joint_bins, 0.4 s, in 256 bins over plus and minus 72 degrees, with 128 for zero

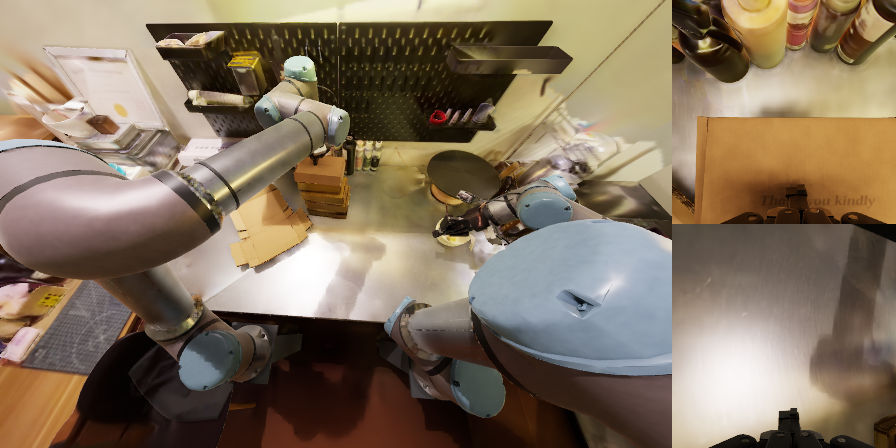R joints 48 -90 121 -93 -64 -43, 402 -327 139, -1 59 -81, 8 80 59, 0. L joints 63 -69 80 -105 -89 159, 647 128 231, 6 -1 -100, -8 -100 0, 1. Camera 76 1 748, 49 5 -87, 7 -100 -2

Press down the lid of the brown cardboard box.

128 128 128 128 128 128 116 128 128 127 129 128 128 0
